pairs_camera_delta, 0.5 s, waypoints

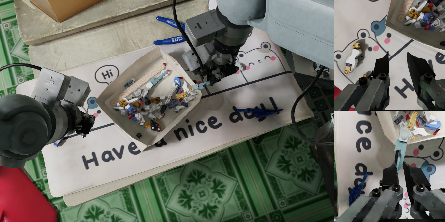R 98 -66 959, -10 44 89, -43 -83 36, 10. L -171 13 926, 17 -3 98, 92 37 -15, 22. Camera 980, 0 -30 -95

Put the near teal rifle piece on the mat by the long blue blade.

R: position x=+123 y=+14 z=+10 rotation rx=+0.0 ry=+0.7 rz=+4.3 grip=-10 | L: position x=+146 y=-64 z=+16 rotation rx=+0.4 ry=+0.8 rz=-20.6 grip=+1
